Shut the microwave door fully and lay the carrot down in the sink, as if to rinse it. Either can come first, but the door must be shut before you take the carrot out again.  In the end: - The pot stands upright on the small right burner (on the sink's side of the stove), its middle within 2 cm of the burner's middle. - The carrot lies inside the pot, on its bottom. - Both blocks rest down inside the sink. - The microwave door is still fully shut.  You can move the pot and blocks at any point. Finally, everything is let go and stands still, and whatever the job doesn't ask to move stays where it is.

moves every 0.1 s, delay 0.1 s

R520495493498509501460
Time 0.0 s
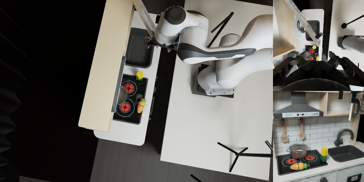C578 R528783359491600504598509485085e652717338

R539490485496519502460
R555492506495525504460
R555499532494528504460
R532512552493526503460
R510516552494524502460
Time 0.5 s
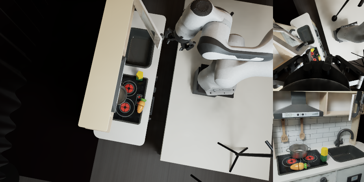C578 R548781365487599500584511447050e668732329

R482520541495521502460
R471522535496518502466
R464514513497515504474
R464507496497514505484
R462499481498515507493
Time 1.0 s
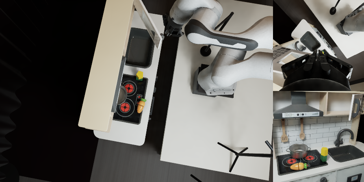C578 R538790381481598497560510421005e656722326

R458500477498516507500
R450501478498517509500
R446502480498518509500
R446501486499517509499
R449500489499516508499
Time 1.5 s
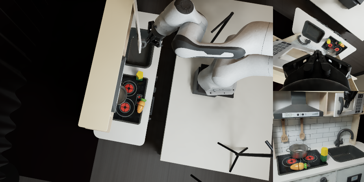C578 R515790371466594502531514406002e647716327

R465499496499511506499
R480500499500507503499
R490499501500504502499
R491499500500503502499
R491500500
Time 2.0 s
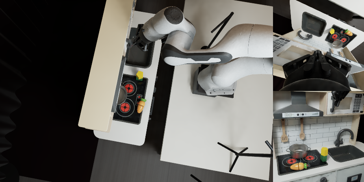C578 R502790369459591508515515402002e637711327

R491500501
R492500500
R492500501
R492500501
R492500500
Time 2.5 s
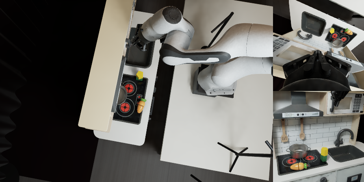C578 R501790369460591507514514402002e636711328

R492500500
R492500501
R492500500
R492500500
R492500501
R492500501
R492500500
R492500500
R492500501
R505515495499499498514
R518531490499497494500
R519554482498496489519
R510560480498496487510
R499564478498495487523
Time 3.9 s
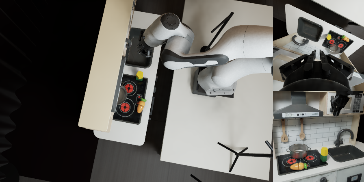C578 R507805364470595504520511403019e633710329

R498565480498495488517
R501562479498495489534
R502561476498495490527
R500551478498497493523
R499541481498498496514
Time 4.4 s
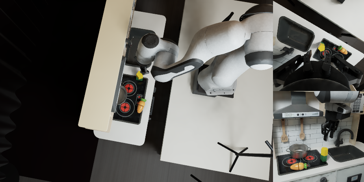C578 R509838352491600498530501405053e607705339

R499519491499499498505
R498505497
R498497501
hold
hold
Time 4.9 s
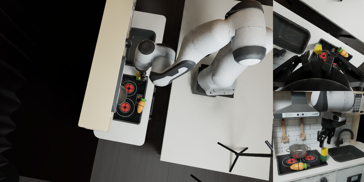C578 R508845349493600497531499405062e596705343

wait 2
R500512500
R501524499
R500529499
R499524500
R498512500501500501490
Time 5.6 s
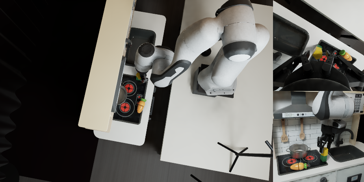C578 R509854349494600497531499405062e589707346

R498508499500500500490
R498504500500500500460
R499503500500500500460
R499500500500500501460
R500499499500500500460
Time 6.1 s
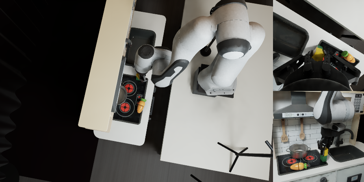C578 R508857349493600497531499405038e586708348

R500491499500500500465
R501483499500500500465
R501478499500500500465
R503481499
R502491499
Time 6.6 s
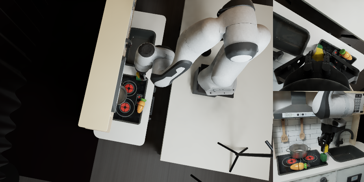C578 R508851349493600498531500405036e591706345

R501497499
hold
hold
hold
hold
hold
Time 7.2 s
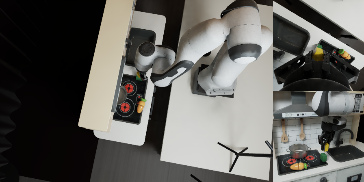C578 R509849349494600497531500405036e594706344

hold
hold
R508500521501500500490
R516500541503501499490
R515507562503501500490
R506513564502501501490
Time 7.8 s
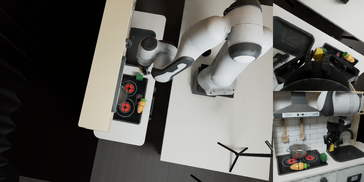C578 R512850360494600499530501405036e593706347

R498535555499501500490
R496550547
R494551528
R494541518499499500490
R496533506
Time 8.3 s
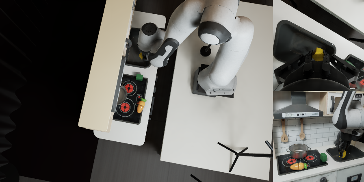C578 R513869383494600498529500404036e575714364

R496534502
R498529500
R499519500
R498505501
hold
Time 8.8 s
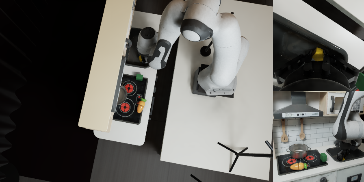C578 R512883383494600498530499405036e563723370

hold
hold
hold
hold
R500500500500500500516
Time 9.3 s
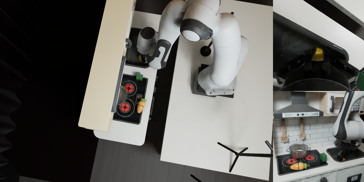C578 R512883383494600498530500405036e564723370

R500499500500500500516
R501480500500501500516
R502461499501501500510
R504442487501507502500
R505441474502513504500
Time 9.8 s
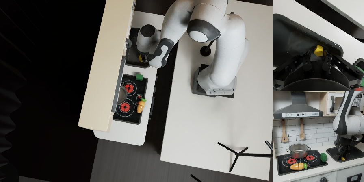C578 R511876384494600499529501404052e568719367

R503452457500517506500
R501459449499519506500
R498477442496519504500
R497490439494519503500
R494506451495513502500
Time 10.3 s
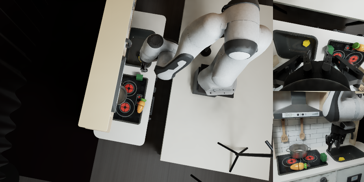C578 R511852360485599501495500400052e592706347

R493512467497507502500
R496511489499503501500
R498504498
R500498502
R501499501
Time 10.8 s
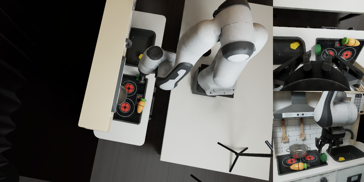C578 R509855348483598498485495401052e588707346

hold
hold
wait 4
R498511500
R496523500500498500500
R495529500
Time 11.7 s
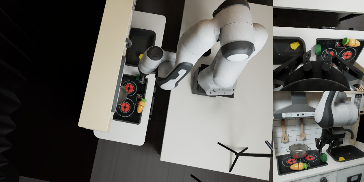C578 R509857348483599498486496401052e586708347

R493525501
R494513499500500500489
R497508498500500500489
R499504501500500500460
R499503501500500500460
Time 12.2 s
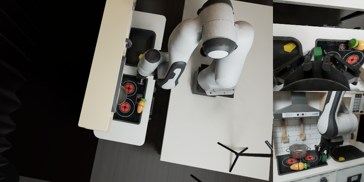C578 R507866348483598497487495401040e574712351

R499501500500500500461
R498500500500500500470
R500493500500500500475
R501484500500500500475
R504479501500500500475
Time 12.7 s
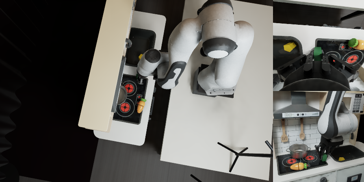C578 R507865348482598497487495401025e575712351

R506481501
R504491500
R501498500
hold
hold
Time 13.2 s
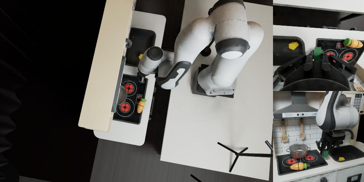C578 R508859348482598497487495401025e584708349

hold
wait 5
R503497521502501500490
R505493543504503501490
R500492565505504502490
R493495567505504503490
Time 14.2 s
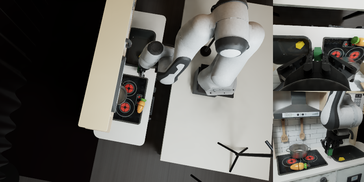C578 R509857360481598501484498401025e583709352

R480514560503504502490
R473532552501503501490
R475543532500502499490
R481539518
R490533504
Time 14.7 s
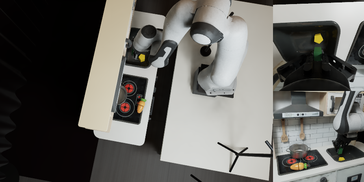C578 R500869386480598506479502402025e569718365

R493534501
R496528502
R496518501
R497505500
hold
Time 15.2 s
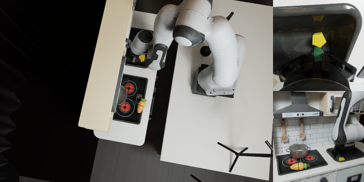C578 R498883387480598506479502402025e556728368

hold
hold
R500500500500500500515
R500499500500500500515
R504478498501491500515
R509456495503481500508
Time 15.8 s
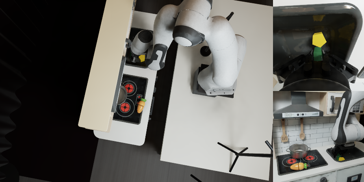C578 R498883387480598506479502402031e556728368

R519437484506474500500
R525435474508470500500
R520447454509468501500
R516455448510466500500
R504474438508466500500
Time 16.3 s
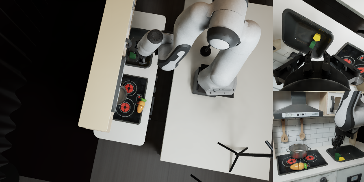C578 R504855373475597507534516407039e583709356

R495488431506468499500
R487499431504469499500
R486500434503469499500
R482499434502469500495
R479499434501470501495
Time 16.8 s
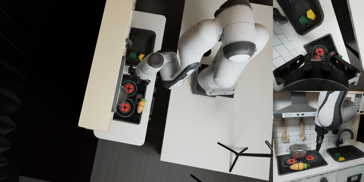C578 R500850337472596500581523445039e588707346

R476506452500477500500
R475513468498483499500
R485510488499492499500
R495502497
R504496502
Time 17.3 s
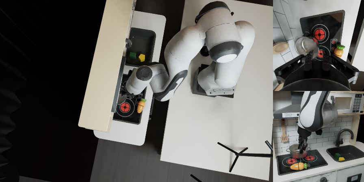C578 R490853318474596490594522473034e575712346

R503497501
hold
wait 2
R500510500
R499521498
R496527496
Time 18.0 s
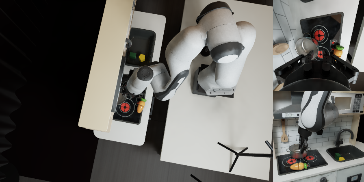C578 R491853319474596491593523473034e576711346

R493523497
R494512499500500500490
R497507499500499500490
R499503499500499500469
R498502500500500501476
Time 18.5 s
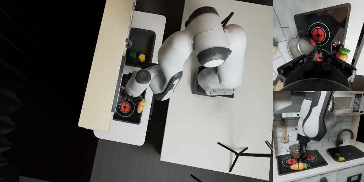C578 R489863317475596491594522473024e566716344

R499501499500500501479
R500501498500500500488
R503497498500500500494
R505493499500500500494
R509490499500500500494
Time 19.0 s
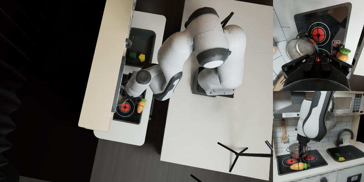C578 R489863317474596491594523473006e567716343

R511490499
R507494499
R503498499
hold
hold
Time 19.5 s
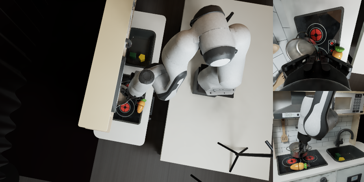C578 R492860317474596491594523473006e571714344

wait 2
R512499508498512497494
R525498517497523494494
R531503521498522494494
R526507518498518495494
R512511508498510498494
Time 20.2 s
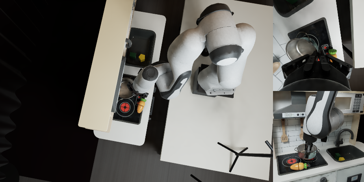C578 R501860324479598494584515448006e576711344

R502507502
R498503498
hold
hold
hold
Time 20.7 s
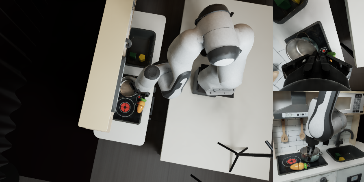C578 R503863325480598494581514443006e574712344

R500500500500500499524
R500500500500500499524
R505482499501499499524
R509462498501499500515
R519463478503489492527
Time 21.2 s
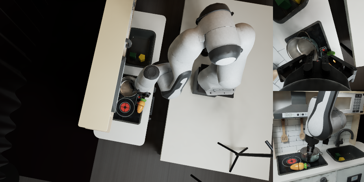C578 R504859324480598494582513444028e576711344

R525480456503478485521
R512503451500482485526
R497511470498488491518
R496512493499494496509
R499504497
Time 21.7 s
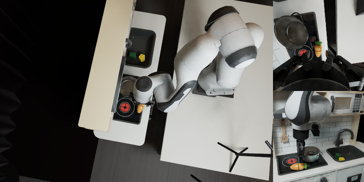C578 R510855308499600493594498467061e585708340

R500495501
R502497501
R502499500
R502499500
hold
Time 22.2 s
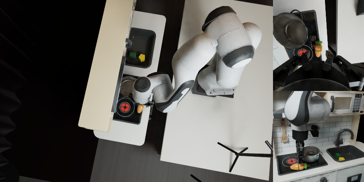C578 R509855308500600493595498468061e583709340

hold
hold
hold
hold
R500512501500502500500
R500524501500504500500
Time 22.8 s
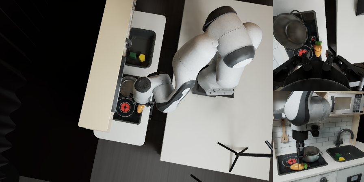C578 R510855308500600493595498467061e582709340

R500530500500503501500
R499526499
R498514499501501501490
R498509499501501500490
R498505499500500500460
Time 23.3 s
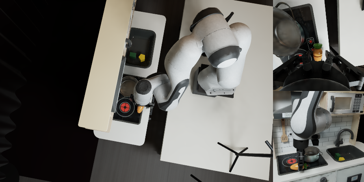C578 R510866308499600494593498464054e572713342

R498504499500499500460
R499502500500499500460
R499501500500500500461
R500493500500500500465
R500484501500500500465
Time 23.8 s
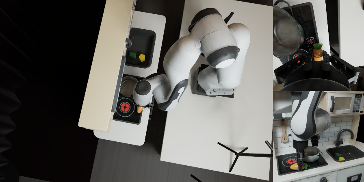C578 R510866308499600494593498464035e572713341

R500479502500500500465
R501480502
R502491501
R501497500
hold
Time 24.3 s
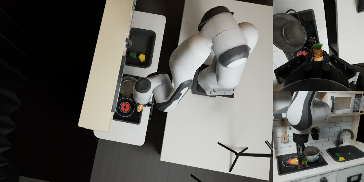C578 R510859308499600494593499464035e579710341

hold
hold
R507496519501507500490
R515492538503513500490
R522488559504518500490
R522487562504520500490
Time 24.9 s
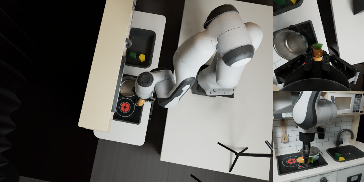C578 R513857319499600496587499451035e585708342

R515490566503522500490
R508493569502522501490
R501498569500522501490
R498500568499522502490
R495501568499521502490
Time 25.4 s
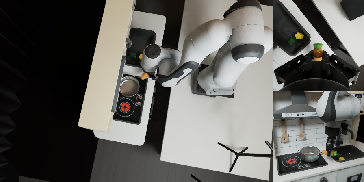C578 R519853354497600500560502420035e595705345

R494501567500521502490
R492509567500522502490
R490516565500522502490
R487529559499521501490
R485535555500521501490
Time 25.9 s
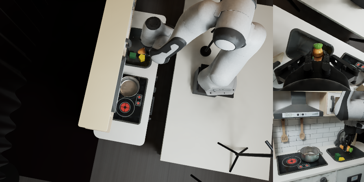C578 R516858389493600501523502403035e586709357

R486537538500515500490
R490535525501509500490
R493533509500504500490
R495534505
R498529500
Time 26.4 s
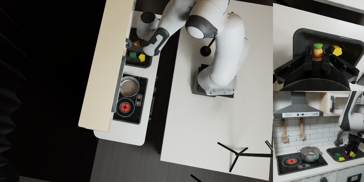C578 R511874403493600502503502400035e569719371

R497520501
R498506501
hold
hold
hold
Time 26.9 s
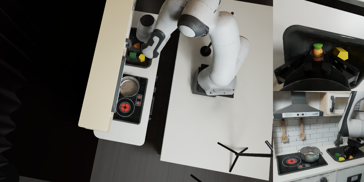C578 R511883404493600502503502400035e563725375

R500500500500500500515
R500499500500500500515
R501489499502499503518
R502478499504498506512
R506471497505498508508
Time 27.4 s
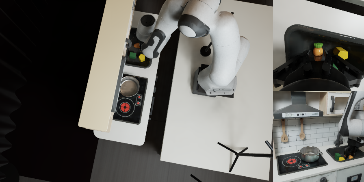C578 R510880404491599504504504400051e564724374

R509473496504498508500
R508477497504497508508
R509477497504497508500
R507485497502499505500
R504494497
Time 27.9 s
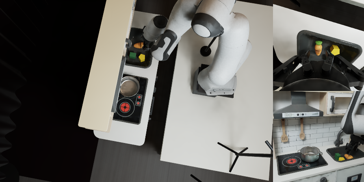C578 R513869403478597510507512401061e574717371

hold
R498501499
hold
hold
hold
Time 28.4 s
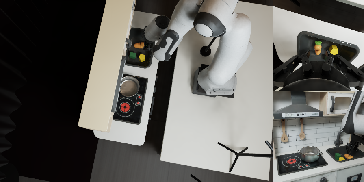C578 R514867402476597510507512401061e575716371

hold
hold
R495515502501499500500
R491530504
R489536504
R491530505
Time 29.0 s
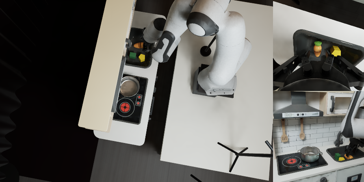C578 R512873402476597510508513401061e570720373

R495514505500499500490
R496509502500499500490
R498504501500500500460
R499503500500500500460
R500501500500500500460
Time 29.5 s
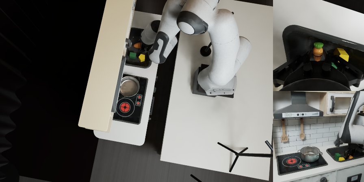C578 R510882404476597510508512401044e563727378

R500499501500500500461
R502488500500500500465
R505476499500500500465
R508469497500500500465
R510472495
